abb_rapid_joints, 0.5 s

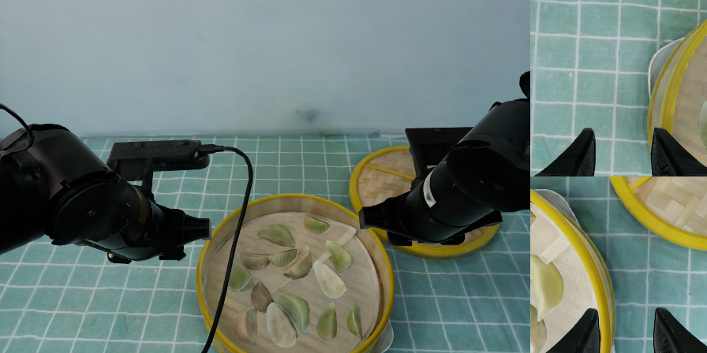R joints 32 84 -57 -15 51 42, 285 -153 147, 34 0 -94, -1 -100 -1, 29. L joints -36 79 -54 14 48 -44, 270 148 154, 38 -1 -92, 0 -100 1, 28. Camera 14 13 538, 69 2 -72, -1 -100 -3
T_ROB_R: MoveAbsJ [32.2,83.9,-57.1,-15.1,51.0,42.0], vmax, fine, tool0;
T_ROB_R: g_MoveTo 28.6;
T_ROB_L: MoveAbsJ [-35.8,79.5,-53.8,13.8,48.4,-44.2], vmax, fine, tool0;
T_ROB_L: g_MoveTo 28.3;

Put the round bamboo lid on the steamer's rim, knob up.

T_ROB_R: MoveAbsJ [18.3,92.6,-64.2,-8.3,49.3,22.5], vmax, fine, tool0;
T_ROB_R: g_MoveTo 28.9;
T_ROB_L: MoveAbsJ [-25.6,71.7,-47.7,10.5,46.6,-31.0], vmax, fine, tool0;
T_ROB_L: g_MoveTo 28.9;
